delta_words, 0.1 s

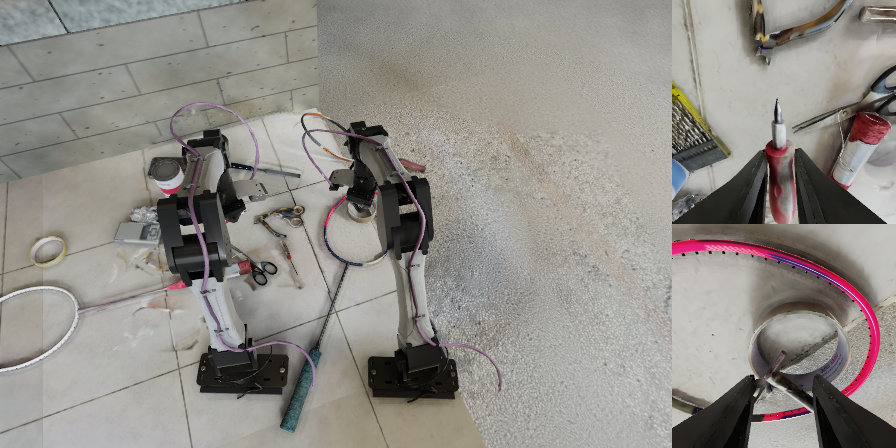R 88 913 615, 2 100 -3, 34 2 94, 39. L -251 869 543, 0 100 0, 49 0 -87, 18. Camera 970, 1 86 51, 100 -2 0

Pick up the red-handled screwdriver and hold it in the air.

R left 1 down 10 away 8 tipaway 1 ccw 1 close 39 L right 0 close 18
